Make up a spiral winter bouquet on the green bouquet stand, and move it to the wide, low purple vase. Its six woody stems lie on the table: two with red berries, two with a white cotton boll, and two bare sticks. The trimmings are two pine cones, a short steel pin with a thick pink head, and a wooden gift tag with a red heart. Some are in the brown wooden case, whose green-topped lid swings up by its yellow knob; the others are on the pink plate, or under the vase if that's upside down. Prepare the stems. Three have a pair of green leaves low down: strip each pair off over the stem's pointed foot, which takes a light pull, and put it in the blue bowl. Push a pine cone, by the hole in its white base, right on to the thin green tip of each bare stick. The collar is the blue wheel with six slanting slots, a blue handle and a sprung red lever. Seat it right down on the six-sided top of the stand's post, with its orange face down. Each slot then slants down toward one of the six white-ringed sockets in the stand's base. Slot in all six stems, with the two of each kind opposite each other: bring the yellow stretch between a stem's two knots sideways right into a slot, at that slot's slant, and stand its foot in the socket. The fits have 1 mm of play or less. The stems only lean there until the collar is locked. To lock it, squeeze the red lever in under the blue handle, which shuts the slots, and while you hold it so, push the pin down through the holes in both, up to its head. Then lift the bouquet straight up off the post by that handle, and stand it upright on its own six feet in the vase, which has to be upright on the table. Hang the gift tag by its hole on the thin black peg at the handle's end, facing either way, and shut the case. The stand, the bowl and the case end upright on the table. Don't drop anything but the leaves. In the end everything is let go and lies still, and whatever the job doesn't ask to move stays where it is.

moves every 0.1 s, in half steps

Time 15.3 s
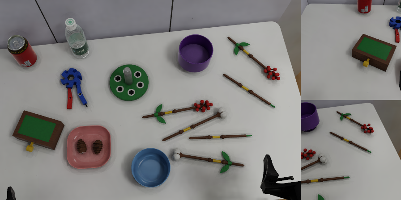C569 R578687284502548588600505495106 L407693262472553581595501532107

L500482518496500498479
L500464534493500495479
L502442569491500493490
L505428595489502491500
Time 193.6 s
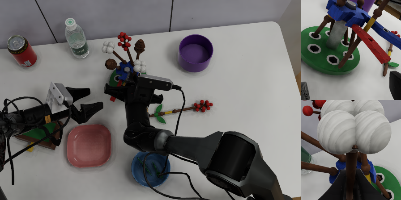C569 R485718351487540591592539496007 L458737339584532544554453430085

R507496511505504495494
R510496513505504495494
R510494515505504495494
R508496515502504496494
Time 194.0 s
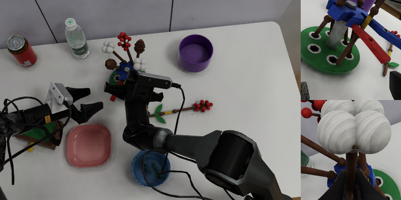C569 R486718353488539591593537496007 L458737339584532544554453430085

R506498515
R507500513500502498494
R507502513
R505504511498498500494
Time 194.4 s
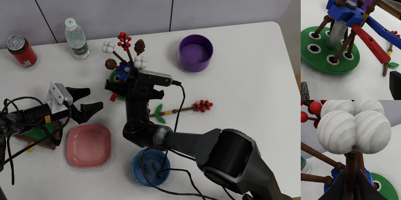C569 R486718354489539591593536496007 L458737339584532544554453430085

R503504510496498502494
R501506508
R501504506498498502494
R502500504
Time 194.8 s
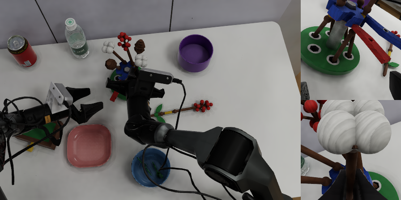C569 R487719355488541590593536496007 L458737339584532544554453430085

hold
hold
hold
R500498502500500502514
R500498502500500500513
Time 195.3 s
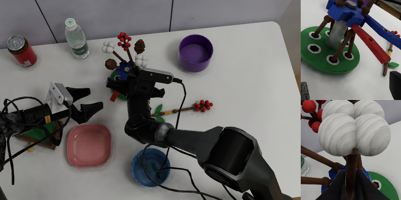C569 R487719356488542590593537495015 L458737339584532544554453430085

R500498502500500500509
hold
hold
hold
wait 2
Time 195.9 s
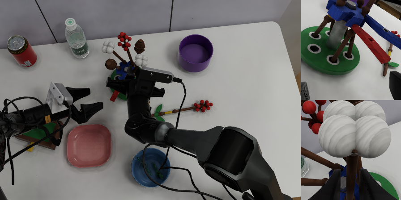C569 R487719356488541590593537495019 L458737339584532544554453430085

R501496490
R504492482
R508488471
R507484459498500502500
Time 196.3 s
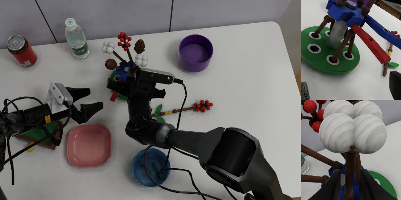C569 R487718354488542590593536496019 L458737339584532544554453430085

R501496456491494509512
R499508458484490514512
R496526465475486521506
R493534471469482524500
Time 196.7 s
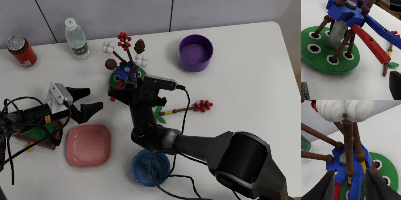C569 R486720347479549584590543497030 L458737339584532544554453430085

R501532478466482528500
R512528483466486530500
R525518489466494532500
R535510492466500534500
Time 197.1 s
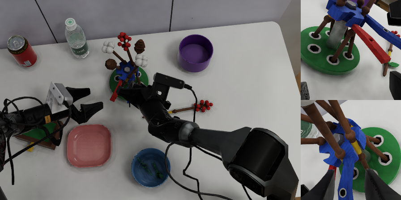C569 R488725345466559573583555494030 L458737339584532544554453430085

R544496499468508534500
R548488504468514534500
R550476516472518535500
R550468522474522535500
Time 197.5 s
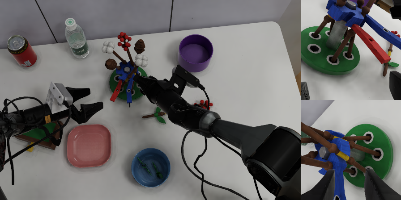C569 R497723348458564565568569475030 L458737339584532544554453430085

R549462530478524536500
R546456534479526538500
R539450541481528540500
R535442546483526540500
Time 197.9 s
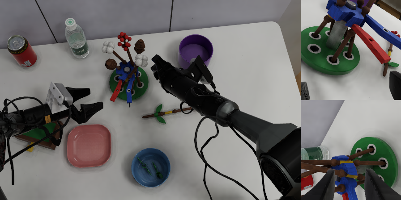C569 R504717354456563564548577458030 L458737339584532544554453430085

R520448549483520540500
R508456549479516542500
R488484533471504537500
R474516517466494530500
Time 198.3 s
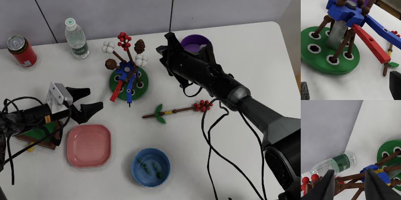C569 R506710363448559561528580446030 L458737339584532544554453430085

R467556490460484515500
R466578468459478505500
R476564469470484500500
R486564462470484496500
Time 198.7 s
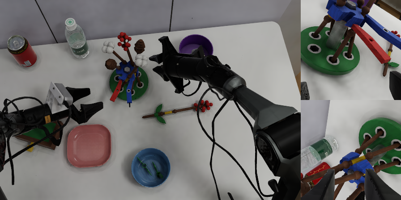C569 R501720359440567543531569434030 L458737339584532544554453430085

R493568459468486494500
R499562462471488492500
R506566452469488492500
R514568449465490490500
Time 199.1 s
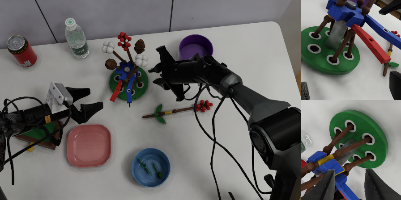C569 R501729353440575528538557427030 L458737339584532544554453430085

R515558456469492490500
R526558453465496488500
R536558448463500488500
R536550456467500490500
